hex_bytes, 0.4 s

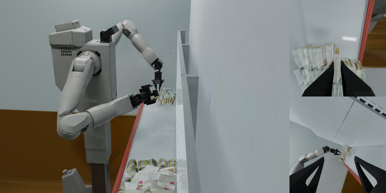R 58 605 1744, 62 -2 79, 33 91 -24, 83. L 109 752 2198, -1 99 -15, -100 0 10, 17. Camera 876, 0 34 94, 100 0 0

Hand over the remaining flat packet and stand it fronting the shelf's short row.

80080080080080080013D7E57EC8877FF803801DD1
